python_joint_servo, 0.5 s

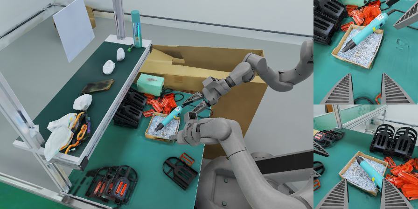R joints -57 -25 -6 -148 51 -79 -21, 486 -75 135, 70 37 -61, 46 -89 0, 77. L joints 12 64 45 -132 -40 66 -25, 498 99 101, 35 -41 -84, -90 -39 -19, 67. Camera 426 727 983, 19 -67 -72, -96 -27 0
right.servo_j([-1.002, -0.444, -0.097, -2.589, 0.887, -1.384, -0.373])
right.gripper.move(0.077)
left.servo_j([0.205, 1.112, 0.788, -2.306, -0.690, 1.155, -0.442])
left.gripper.move(0.067)

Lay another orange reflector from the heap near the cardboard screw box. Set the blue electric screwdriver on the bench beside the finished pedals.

right.servo_j([-1.023, -0.382, -0.012, -2.570, 1.051, -1.383, -0.638])
right.gripper.move(0.078)
left.servo_j([-0.142, 0.965, 1.143, -2.131, -0.434, 1.053, -0.726])
left.gripper.move(0.068)
